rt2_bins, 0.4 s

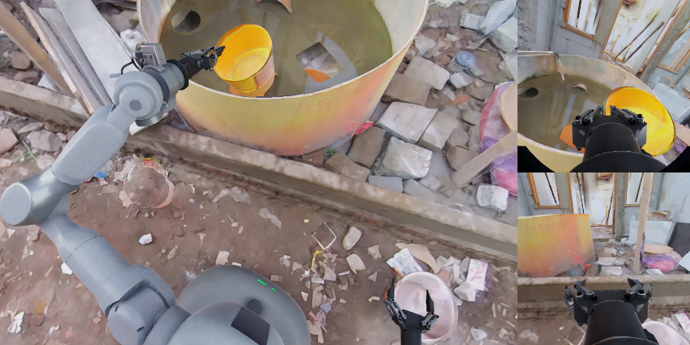R 419 -338 515, 93 25 -29, 26 -97 0, 97. L 622 448 812, 93 3 -38, 18 -91 38, 14. Camera 188 41 1411, 30 19 -94, 55 -84 0

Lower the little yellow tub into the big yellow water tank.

0 128 128 128 128 128 128 0 166 135 133 145 128 122 255
